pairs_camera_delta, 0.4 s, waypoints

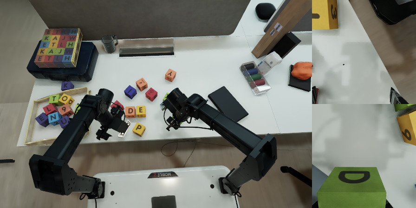R 100 74 809, -11 29 95, 71 -64 28, 43. L -194 112 801, 15 48 87, -46 81 -37, 76. Camera 886, 0 -41 -91

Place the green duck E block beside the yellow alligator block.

R: position x=-97 y=-59 z=+21 rotation rx=-0.7 ry=-14.3 rz=-33.1 grip=-7 | L: position x=+0 y=+0 z=+0 rotation rx=+0.0 ry=+0.1 rz=+0.0 grip=+1
